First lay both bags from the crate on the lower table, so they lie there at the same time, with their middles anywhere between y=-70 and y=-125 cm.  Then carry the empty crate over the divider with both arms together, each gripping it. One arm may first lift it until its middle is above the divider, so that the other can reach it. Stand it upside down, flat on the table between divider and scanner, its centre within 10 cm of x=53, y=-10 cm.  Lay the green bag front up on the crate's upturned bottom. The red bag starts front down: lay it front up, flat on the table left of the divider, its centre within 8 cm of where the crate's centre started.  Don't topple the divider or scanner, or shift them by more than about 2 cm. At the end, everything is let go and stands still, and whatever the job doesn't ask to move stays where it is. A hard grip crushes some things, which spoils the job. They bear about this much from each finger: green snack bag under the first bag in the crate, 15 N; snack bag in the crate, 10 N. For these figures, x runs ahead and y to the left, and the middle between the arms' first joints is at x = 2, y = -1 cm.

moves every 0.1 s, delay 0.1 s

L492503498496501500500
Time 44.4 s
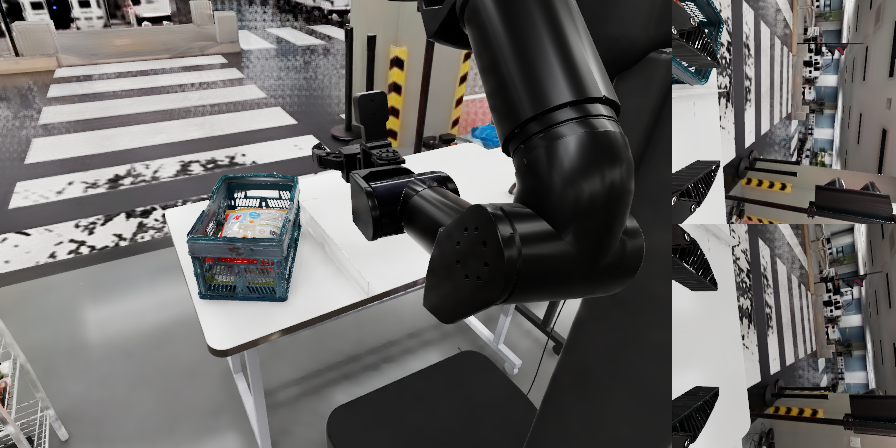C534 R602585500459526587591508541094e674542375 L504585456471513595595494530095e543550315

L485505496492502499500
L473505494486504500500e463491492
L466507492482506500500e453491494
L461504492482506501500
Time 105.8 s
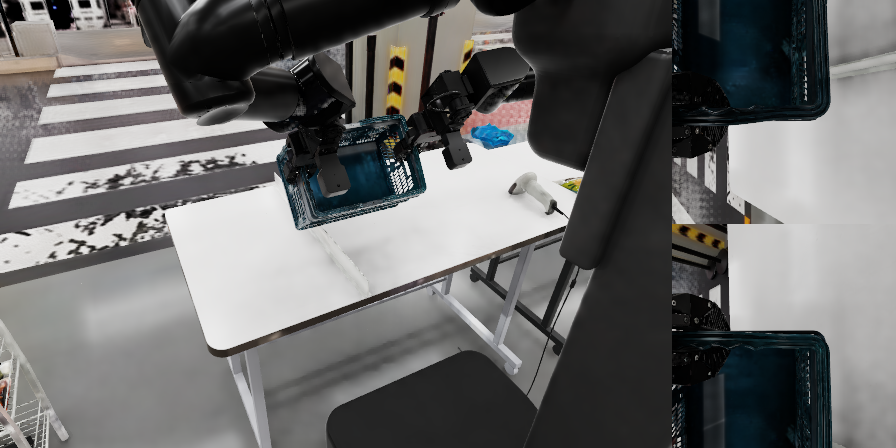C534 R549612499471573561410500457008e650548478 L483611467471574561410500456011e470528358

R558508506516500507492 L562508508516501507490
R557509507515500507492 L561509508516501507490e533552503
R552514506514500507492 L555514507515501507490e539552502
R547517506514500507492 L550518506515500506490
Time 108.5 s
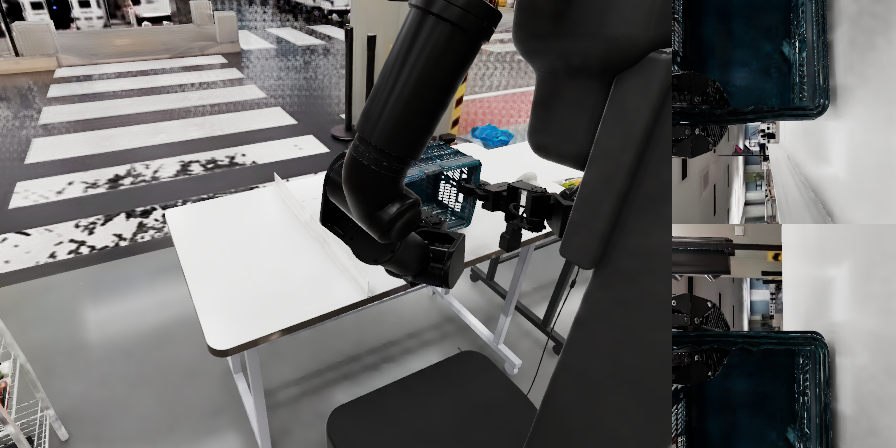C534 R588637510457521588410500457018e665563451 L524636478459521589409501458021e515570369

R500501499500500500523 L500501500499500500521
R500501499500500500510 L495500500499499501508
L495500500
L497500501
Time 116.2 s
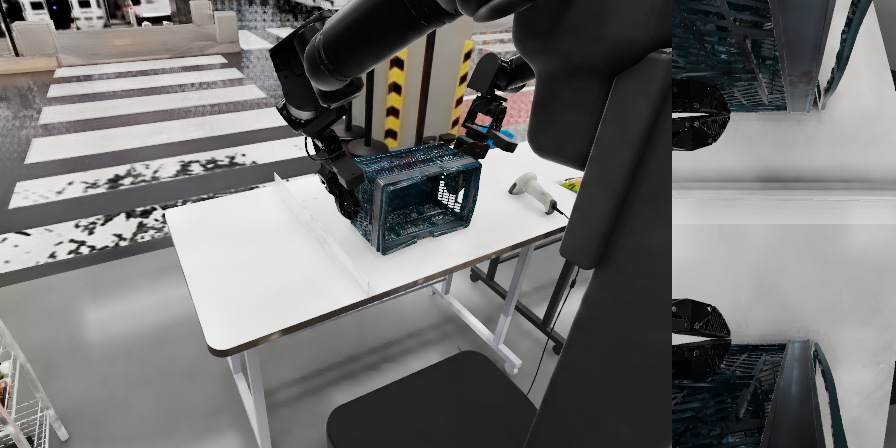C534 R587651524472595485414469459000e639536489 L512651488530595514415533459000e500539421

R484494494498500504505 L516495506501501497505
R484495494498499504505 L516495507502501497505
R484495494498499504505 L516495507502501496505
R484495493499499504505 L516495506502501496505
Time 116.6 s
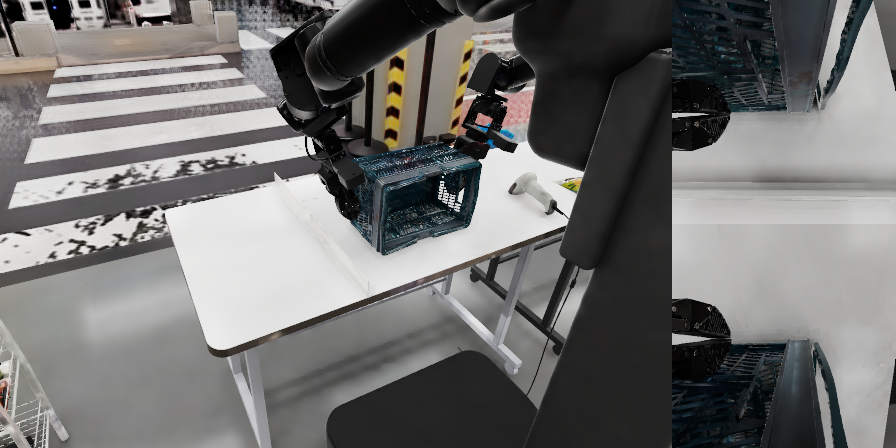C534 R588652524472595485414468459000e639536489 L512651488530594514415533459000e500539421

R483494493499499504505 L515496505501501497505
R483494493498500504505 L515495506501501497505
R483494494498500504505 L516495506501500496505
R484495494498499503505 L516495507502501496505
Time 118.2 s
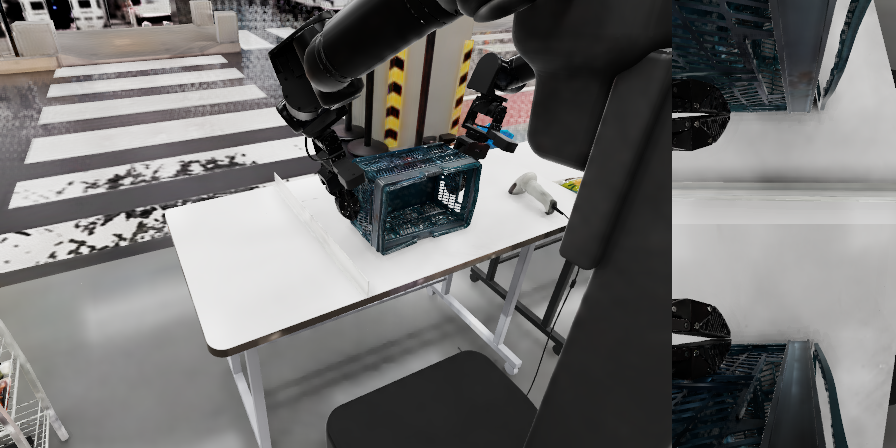C534 R587652524472595485415468459000e639536489 L512651488530595513415533458000e500540421

R484494494498500504505 L516495507502501496505
R484494494499499504505 L516495507502501496505
R483494494499499504505 L515495506502501497505
R483494494498500504505 L515495506501501497505
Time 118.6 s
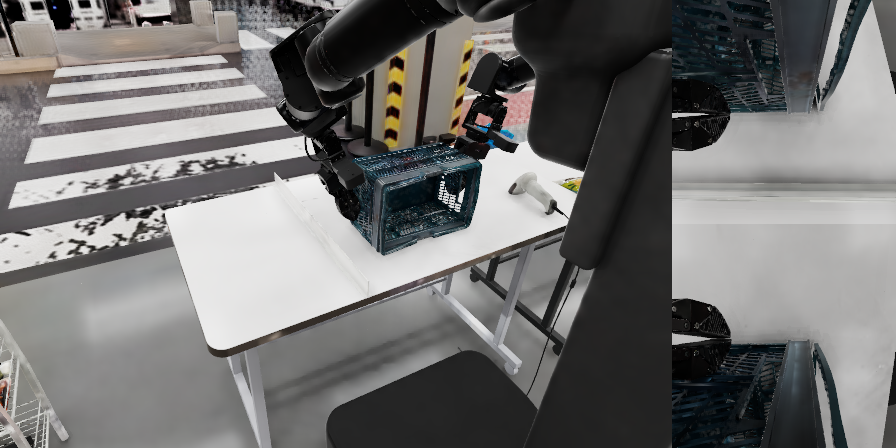C534 R588652524472595485415468459000e639536489 L512651488529595513415532459000e500539421

R483494495498500504505 L516495507501500496505
R483495495498499504505 L515495507502500496505
R483494494499499504505 L515495507502501497505
R483494494499499503505 L515495506502501497505
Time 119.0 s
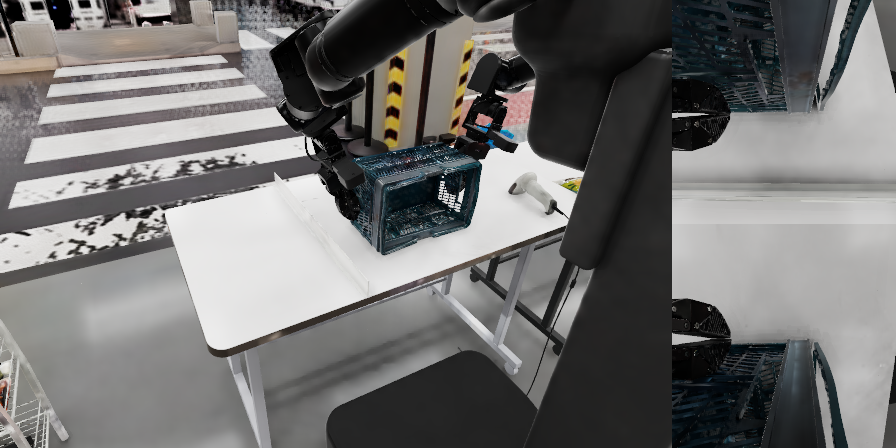C534 R587652524472595485415468459000e639536489 L512651488529595514415532459000e500539421

R480494492498500504505 L520495508501501496505
R475494490498499504505 L525495510501500496505
R474494490498499504505 L525495511502501496505e506501503
R475494490498499505505 L526495511503501495505
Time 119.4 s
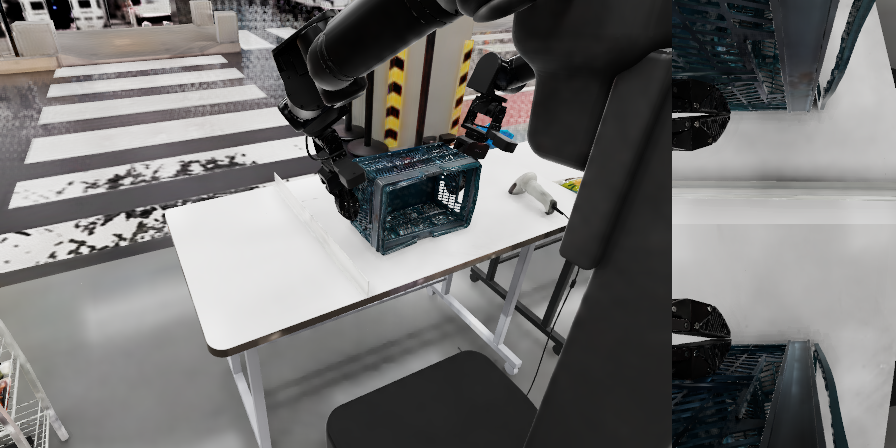C534 R588652524473595486414470459000e639536489 L512652489528595513415531458000e501539422

R475493489498499505505 L526494510502501495505
R475493490498499506505 L526494509502501495505
R471482497505499510505 L522482517510501498505
R468470505512498513505 L519470524518502501505
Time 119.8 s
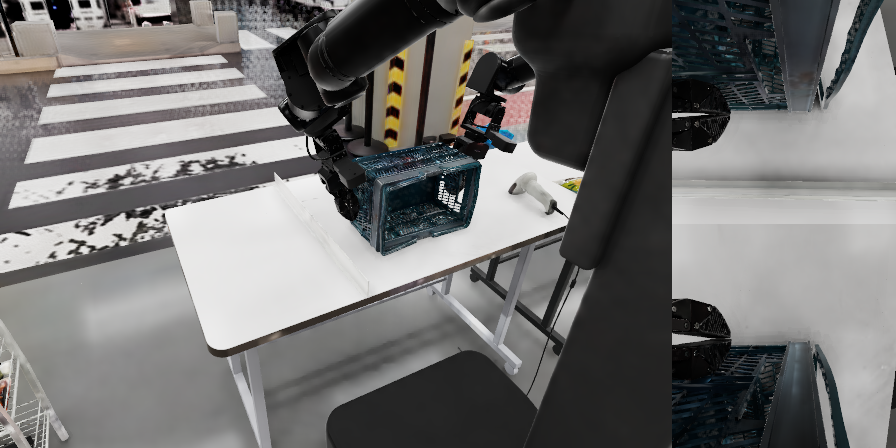C534 R586650526470595493415470457000e647535488 L510650491523595519413529460000e496541415

R467463506515498515505 L520463526521503502505
R468465506516498514505 L522464526521503502505
R469471503515497513505 L523469525520504502505
R467473501515496514505 L520473523520504503505
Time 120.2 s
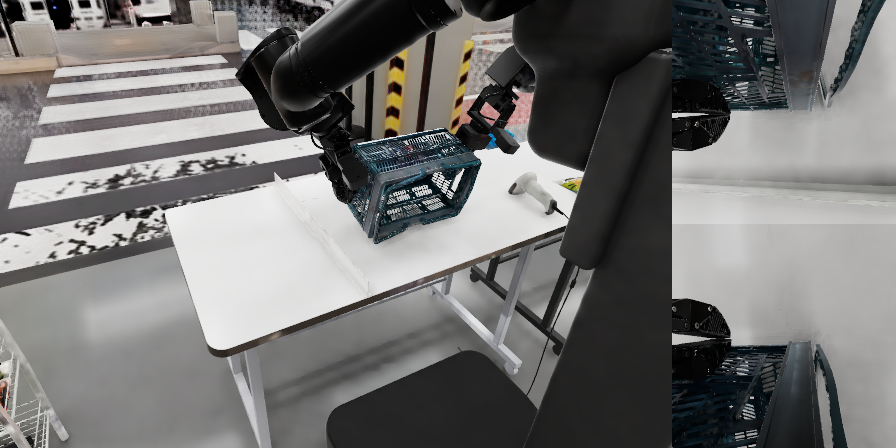C534 R582640535459589518418472449000e664533485 L507639500512589544409528468000e485544400

R468475501515496514505 L521475523520504503505
R469477500515496514505 L522477522520504503505
R469479500515496514505 L522480521519504503505
R469481499515496513505 L522482519519504503505
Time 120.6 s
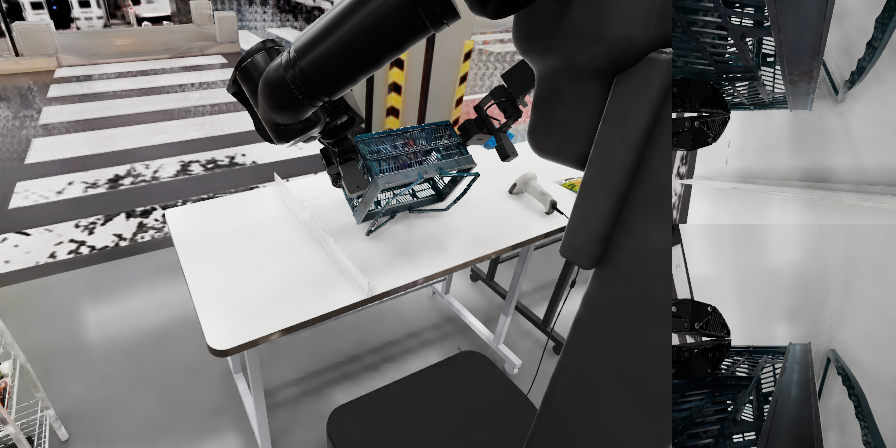C534 R579633543448575540422477442000e671534481 L503632508501575566406523476000e484546391

R469483499515496513505 L522485518519505503505
R470485498515495513505 L522488517519505503505
R471490497515495513505 L522491517519505503505
R471494497515495513505 L521495517518504504505
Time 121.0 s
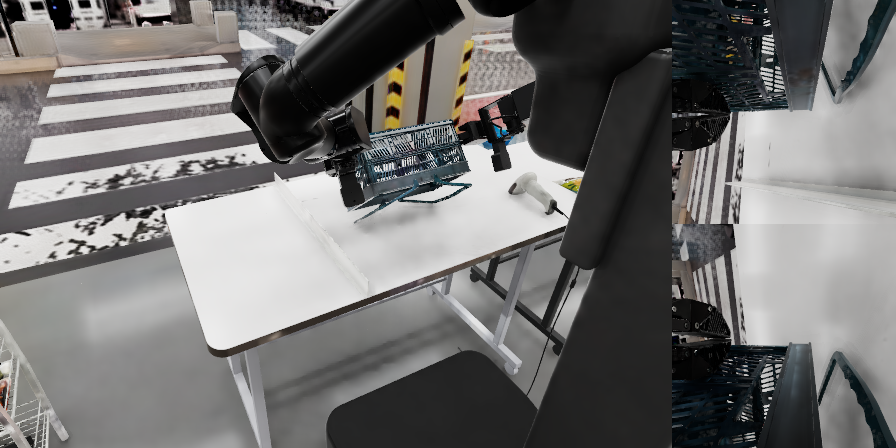C534 R576629550439555556426483435000e671540477 L500628514494555583403516483000e487551388

R472498498515495512505 L521498517518504504505
R473500498516496511505 L522501517519505504505
R479505483508496508505 L527507501511504502505
R486510469501495504505 L533512486503504499505
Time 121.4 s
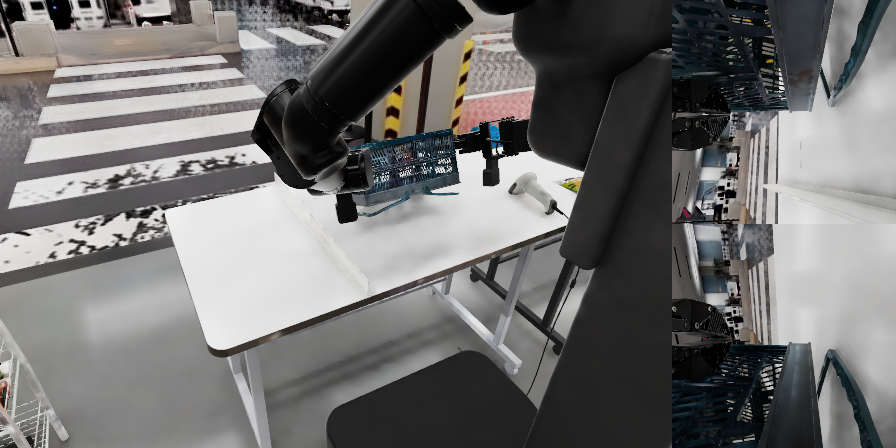C534 R575631551435539565427489433000e667548472 L499630516490538592402511485000e493557387

R485503473499495503505 L533505491501505497505
R485503475499495503505e501507491 L532504493501505497505
R484501475499495504505e501508490 L533505492501505497505
R484503474499496504505 L533506490501505497505
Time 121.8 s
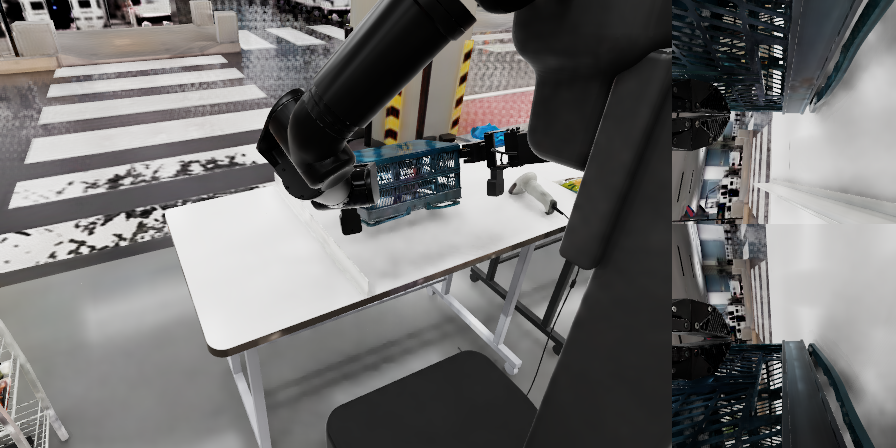C534 R578635546435540564427489433000e668550469 L502634511491539592402511485000e495558385

R481499478499495504505 L529503494501505498505
R480498480499495504505 L528500497502505498505
R480498481500495504505 L528498499502504498505
R480499480500496504505 L528500498502504498505
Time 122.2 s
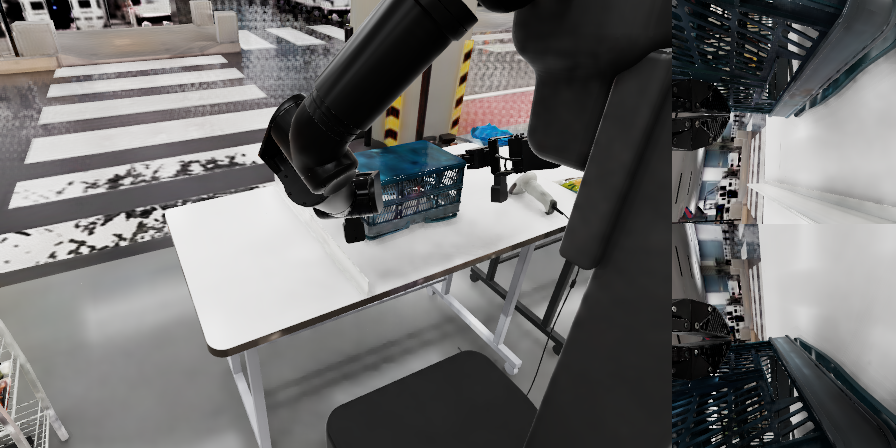C534 R579636544434539564427489432000e668551468 L503636509491539592402511486000e495559383

R480500480499496503505 L528499499502504497505
R481499480499495503505 L529500499502505497505
R481499480499495503505 L529502498501505497505
R480498482499495503505 L529501499501505497505
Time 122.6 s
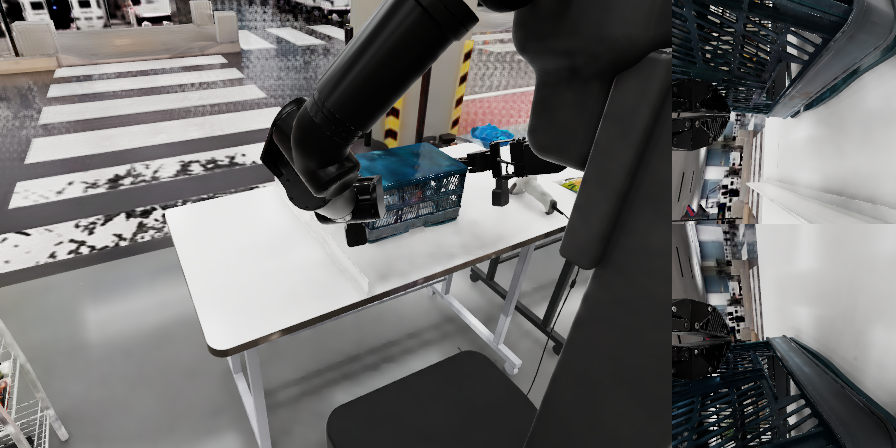C534 R579638542435539565427489433000e668552467 L504636508491537592402511485000e496560383

R480498483499495503505 L529501500500505498505
R480498484499495503505 L528501501500505498505
R480498484499495503505 L528501501500505497505
R480498484499495503505 L528501501500505497505
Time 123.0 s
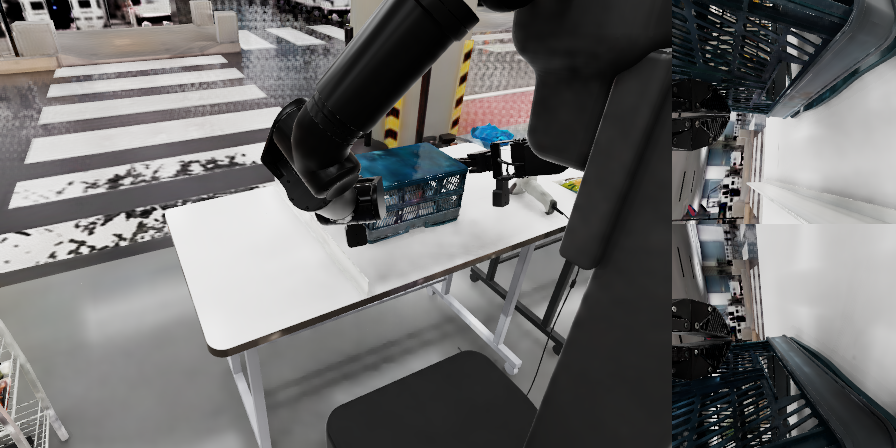C534 R580638542434539565427488433000e668552466 L504636507490537592402511485000e496560382

R480498484499495503505 L528501501500505497505
R480498484499495503505 L528501501500505498505
R480498484499495503505 L528501501500505498505
R480498484499495503505 L528501501500505497505
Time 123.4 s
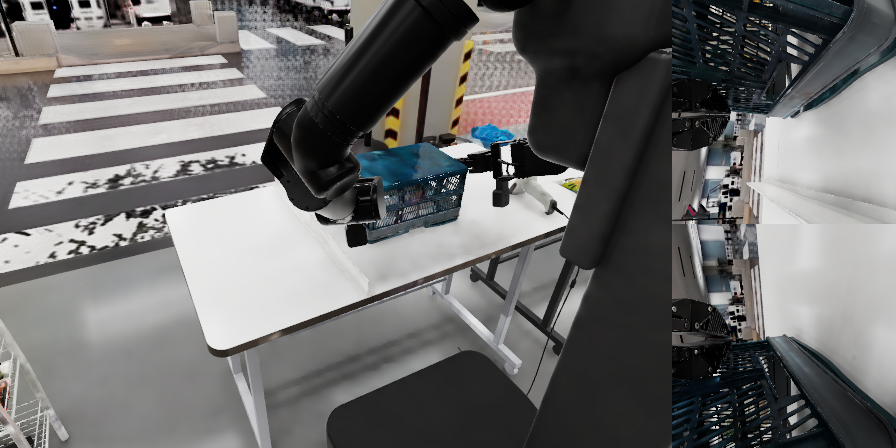C534 R580638542434538565427488433000e668552466 L504636507490537592402511485000e496560382

R480498484499496502505 L528501501500505497505
R480498484499496502505 L528501501500505497505
R480498484499495503505 L528501501500505498505
R480498484499495503505 L528501501500505498505
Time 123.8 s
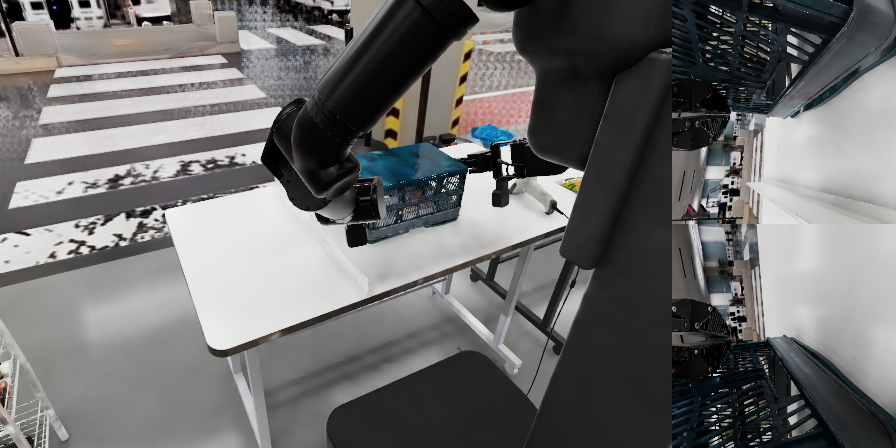C534 R580638542434538565427489433000e668552466 L504636507490537592402511485000e496560382

R480498484498495503505 L528501501500505497505
R480498484498495502505 L528501501500505497505
R480498484499495502505 L528501501500505497505
R480498484499495503505 L528501501500505498505
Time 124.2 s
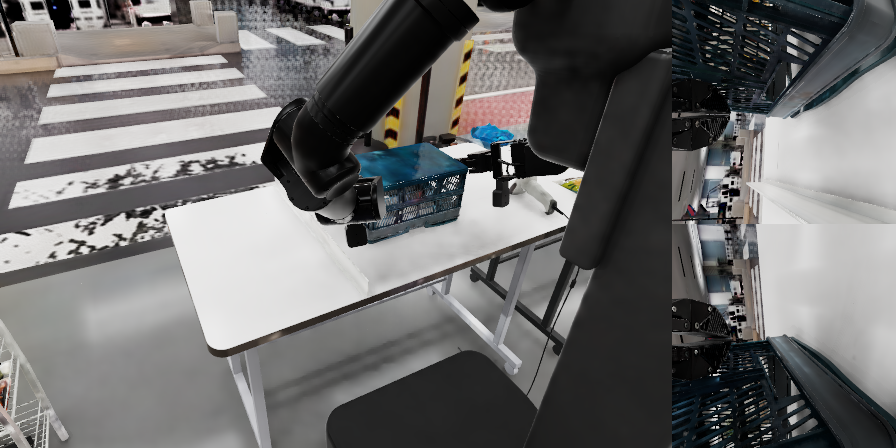C534 R580638542434539565427489433000e668552466 L504636507490538592402511485000e496560382

R480498484499496503505 L528501501500505498505
R480498484499496503505 L528501501500505498505
R480498484498496503505 L528501501500505497505
R480498484498495502505 L528501500500505497505
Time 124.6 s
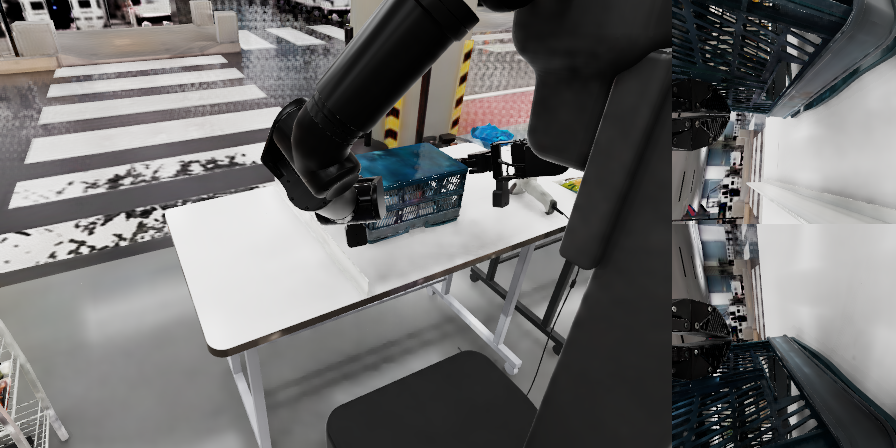C534 R580638542434538565427488433000e668553466 L504636507490538592402511485000e496560382

R480498484499495502505 L528501500500505497505
R480498484499495503505 L528501501500505497505
R480498484499495503505 L528501501500505498505
R480498484499495503505 L528501500500505498505
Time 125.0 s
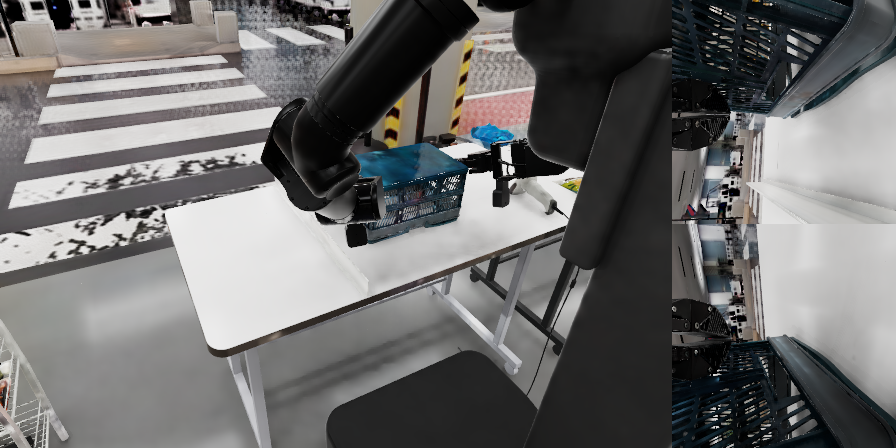C534 R580638542434538565427489432000e668552466 L504636507490538592402511485000e496560382

R480498485499496503505 L528501500500505497505
R480498485498496502505 L528501501500505497505
R480498484498495502505 L528501501500505497505
R480498484499495503505 L528501501501505498505
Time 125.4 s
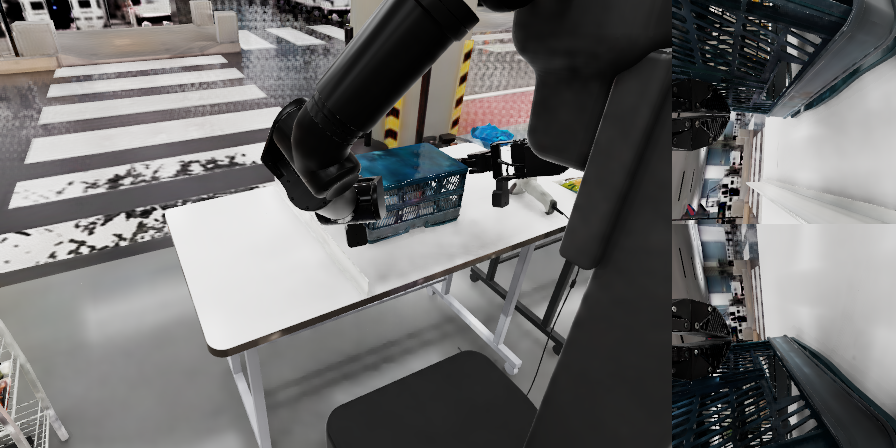C534 R580638542434539565427489433000e668553466 L504636507490538592402511485000e496560382

R480498484499495503505 L528501501501505498505
R480498484499495503505 L528501500500505497505
R480498484499495502505 L528501500500505497505
R480498484499495502505 L528501500500505497505
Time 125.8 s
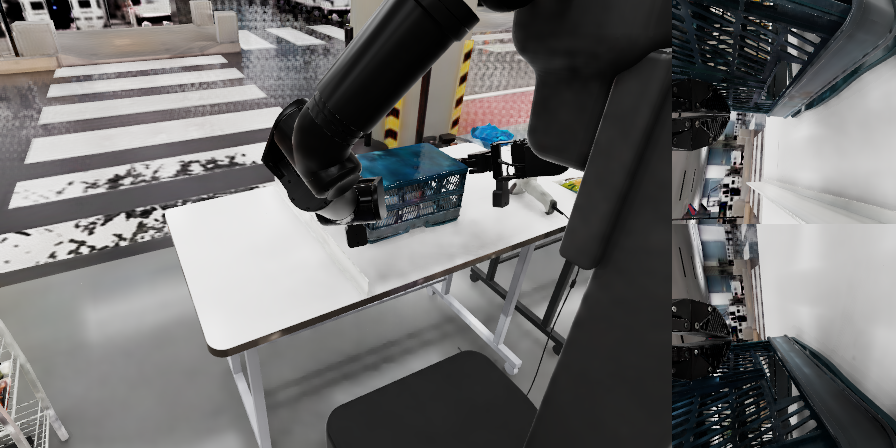C534 R580638542434538565427489433000e668552466 L504636507490537592402511485000e496560382

R490498489498495503505 L518500496500505498505
R500498494498495503505 L508500491500505498505
R509495498499497502505 L501494488500505498505
R517492505500499501505 L493488486500502498505
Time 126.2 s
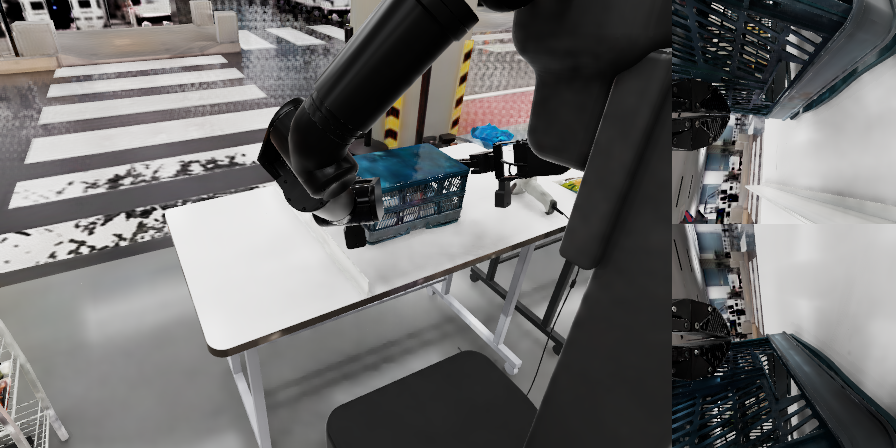C534 R581637540430538561431485429000e673549466 L504634504496537593401513490000e491557378

R522474500501500500505 L491470484500500499505
R523456492501501500505 L496454483500500499505
R521457487499503503540 L501451486499502495540
R521467486498505505540 L501457488498502491540
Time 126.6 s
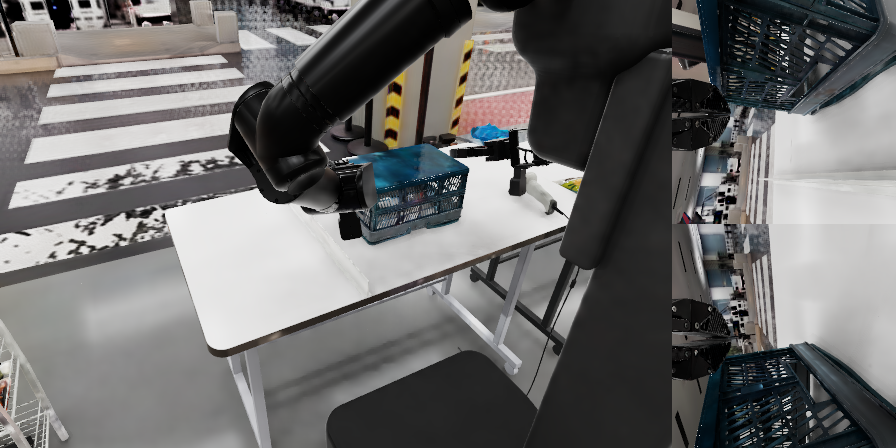C534 R591622538432536564428484432019e683542466 L502619497497540592402518489019e482548370

R525482489497510508540 L498467488497502487540
R529492494496514510540 L498475489495503484536
R530499492495515511530 L496478489494503483525
R531498494495515511519 L495477490495502483514
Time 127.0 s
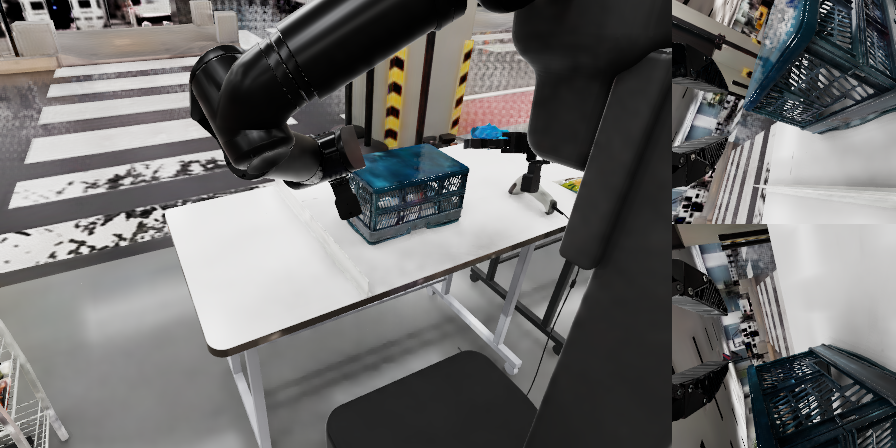C534 R603618536441530575420469449064e689539462 L501609492511546588409541490060e474538363

R530499494495515511507 L494479490494502483505
R529498494496515511500 L495480489494503483500
R528498493496515511500 L493478490495502483500
R528498493496515511500 L493480490494502483500
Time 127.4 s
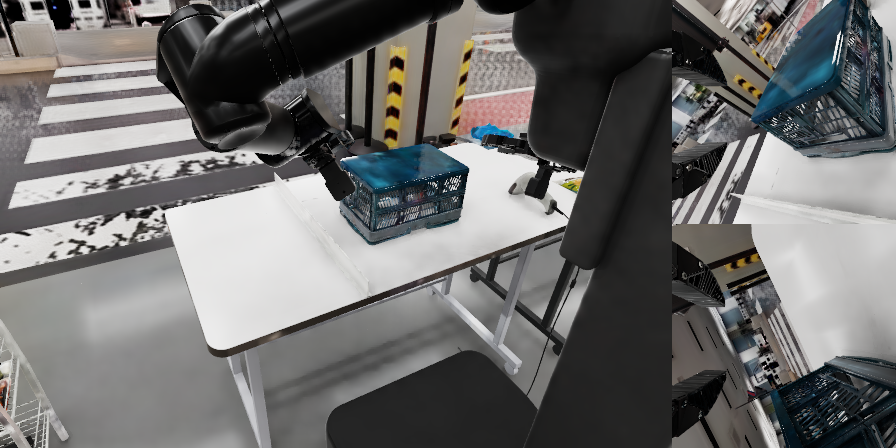C534 R614617535453527584417455468068e690541457 L500603488525548584421561489063e470530360

R527498494496515512500 L493480490494502483500
R527498494495515512500e505505483 L491480490494502483500
R528497494495515512500e506504483 L490481489494502483500
R530496494496516512500 L490481490494501484500
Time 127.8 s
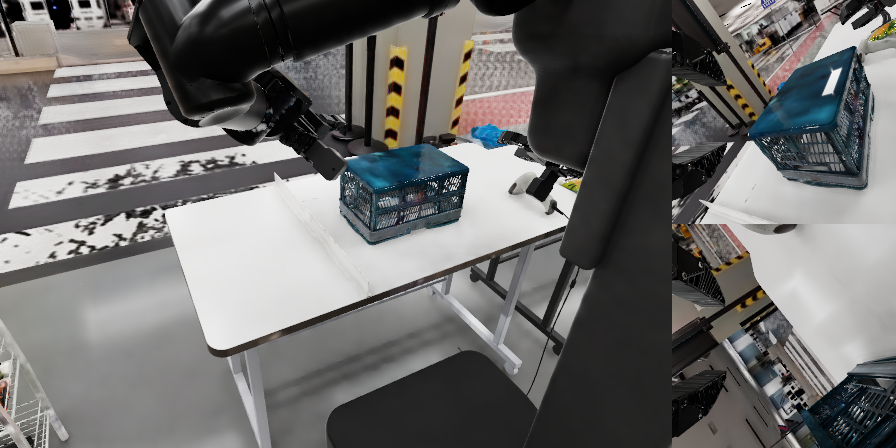C534 R628617533470527592422438493068e692543451 L499594483543546578443580485063e467523359

R528496494496515511500 L489482490493501484500
R527496494496515512500 L491482490493502483500
R528495496497515512500 L489482490494501483500
R527496495496515512500 L491482491494501482500
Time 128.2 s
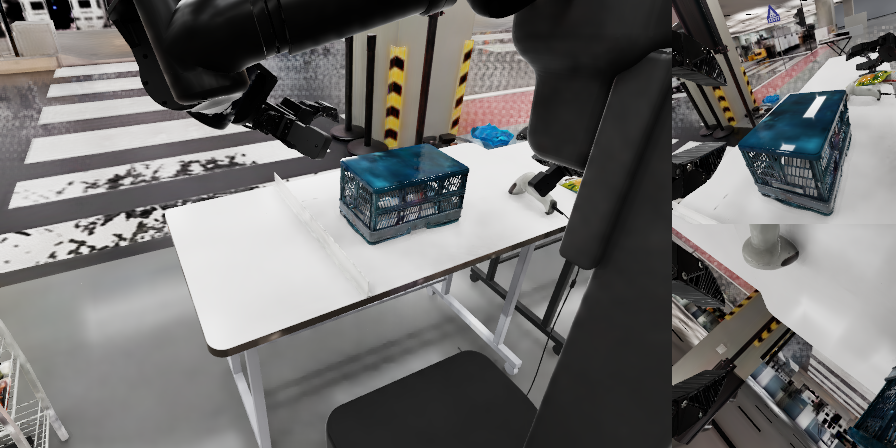C534 R639616531485528595432427511068e694543446 L497587479555541573462590478063e467521361

R529497495496516512500 L492483490494502482500e501507511
R529497495496515512500e507500477 L492482491494502483500
R533501494495515512500e510497474 L492485492494501485500
R539504492494515512500 L492488493495500488500
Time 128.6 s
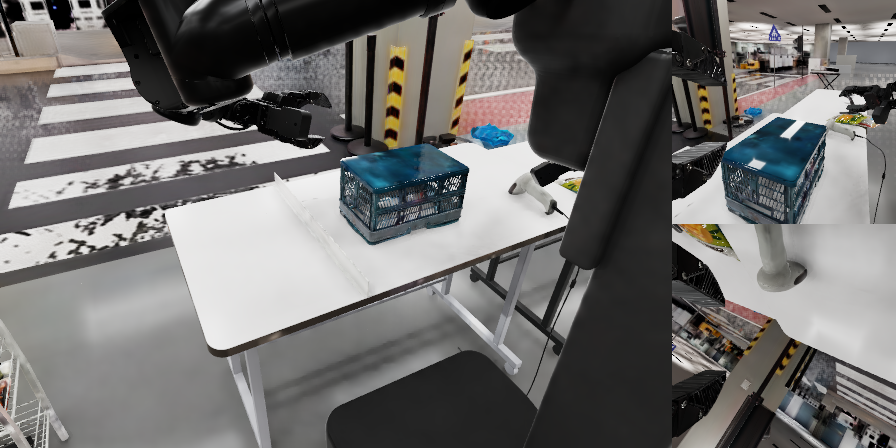C534 R654617528503536593453418533068e698541438 L495579474568530567487595471063e467523366

R541506492494514511500 L495493495496500491500
R543509492494513512500 L496496496497501493500
R547514490493513512500 L498498498499501496500
R551516489493513512500
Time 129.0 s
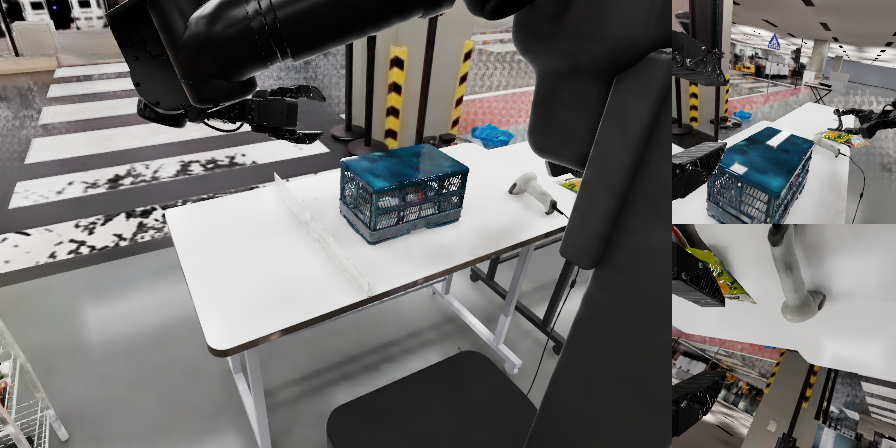C534 R670623524512546588473416548068e702537430 L493576473571526566495595468063e467524368

R553517489493513512500
R556518489493513511500
R557517490493512511500
R557518489492512511500
